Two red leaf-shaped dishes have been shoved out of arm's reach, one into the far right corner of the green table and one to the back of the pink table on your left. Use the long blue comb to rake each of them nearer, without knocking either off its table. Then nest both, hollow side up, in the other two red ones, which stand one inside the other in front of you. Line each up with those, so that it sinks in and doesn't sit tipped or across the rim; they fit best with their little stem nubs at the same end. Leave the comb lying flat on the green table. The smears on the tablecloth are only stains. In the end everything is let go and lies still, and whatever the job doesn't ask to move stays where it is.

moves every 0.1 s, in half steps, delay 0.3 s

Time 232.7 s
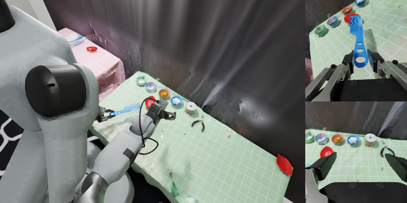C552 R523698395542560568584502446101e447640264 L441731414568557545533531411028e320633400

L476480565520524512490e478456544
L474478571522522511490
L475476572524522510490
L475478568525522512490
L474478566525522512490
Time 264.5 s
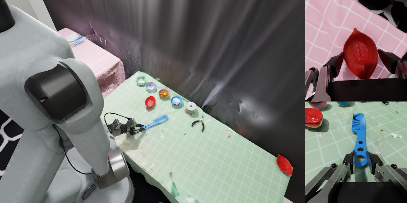C552 R489747393572558538549497413028e467653295 L339743500520598499494500400071e321607435

R543442491490484485490 L553470451499470498490
R546446489487482484490e533478455 L556478447499468498490
R550450487486480483490e530476454 L555488443499468498490
R554454482486482483490 L556492445499466498490
R556458481485482481490 L556498445497466499490
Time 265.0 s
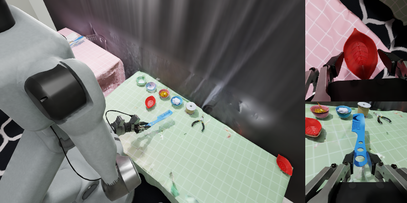C552 R499734390573554542558481421028e477648286 L348734493520598505520501402071e310594432

R558458485484482479490 L556500447497466499490
R556460486484482479490e536470469 L557500449499466498490
R556462486484480479490e535468468 L557502449499466498490
R558466480482482480490 L561504449497468499490
R560466481481482478490 L564502450497470499490
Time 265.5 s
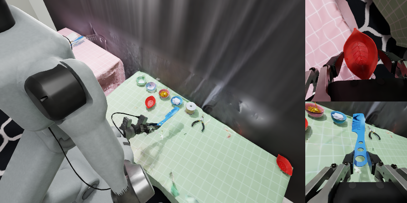C552 R514725384575548546565459436028e488641277 L360734482517598512551502414071e307591430

R560464486482480480490 L567500455499474498490
R559466484482480480490 L565500456499476498490
R558466482482480480490 L566498458498476496490
R555470484481478481490 L568496461500478496490
R559470484481478481490 L567496464501482497490
